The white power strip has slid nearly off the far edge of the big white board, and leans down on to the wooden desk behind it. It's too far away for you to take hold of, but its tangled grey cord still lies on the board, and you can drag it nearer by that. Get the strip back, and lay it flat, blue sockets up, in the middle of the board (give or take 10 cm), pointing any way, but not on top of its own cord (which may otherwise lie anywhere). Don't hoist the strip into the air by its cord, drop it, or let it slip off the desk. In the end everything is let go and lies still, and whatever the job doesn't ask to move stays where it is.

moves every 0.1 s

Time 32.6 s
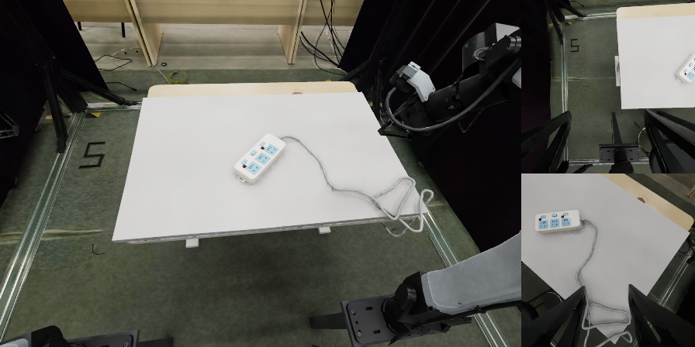C556 R581591349463585536570500571058 L406564310494588547600502508098

R531479470490514491500
R519489476492509494500
R512494482494506496500
R508494488497504496500
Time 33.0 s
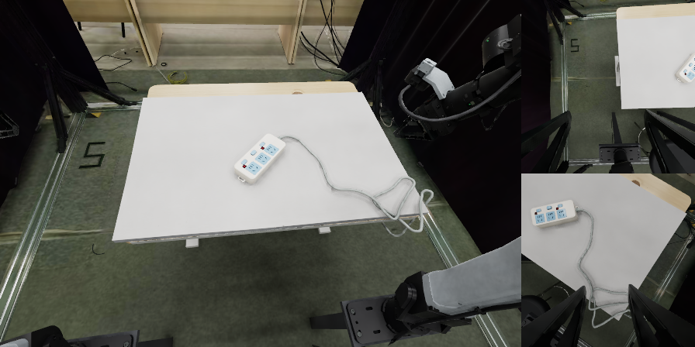C556 R585589344468589532575503566059 L406564310494588547600502508098

R507493491499504497500
R507493493500504497500
R507493494500504497500
R507493494500503497500
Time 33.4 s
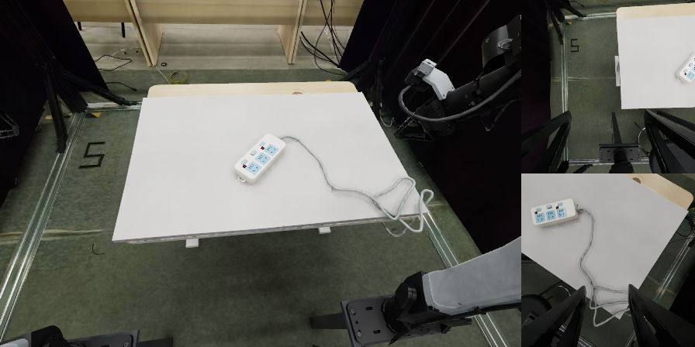C556 R586589344468590531575503566059 L406564310494588547600502508098

R507493494500503497500
R507493494500503497500
R507493494500503496500
R507492494501503496500
R507492495501503497500
R507492495501503497500
R507492495501503497500
R507492495501503497500
R507492495501503497500
R507492495501503497500
R506493495501503497500
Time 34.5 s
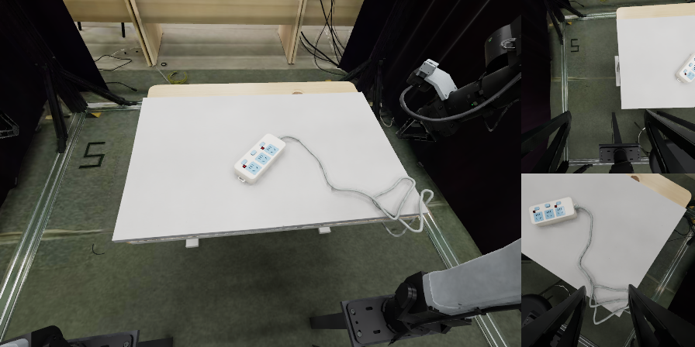C556 R587588343470590532576502565059 L406564310494588547600502508098

R504494496
R502497498
hold
hold
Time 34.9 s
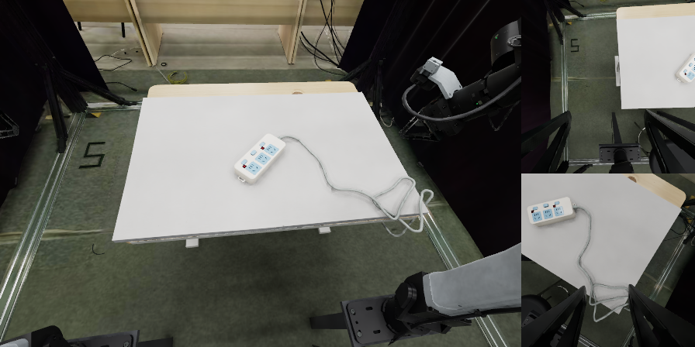C556 R587587342472590533577500564059 L406564310494588547600502508098

hold
hold
hold
hold
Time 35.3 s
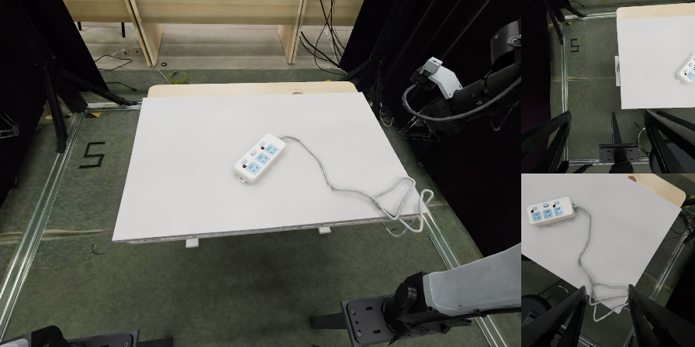C556 R587587342472590533577500564059 L406564310494588547600502508098

done
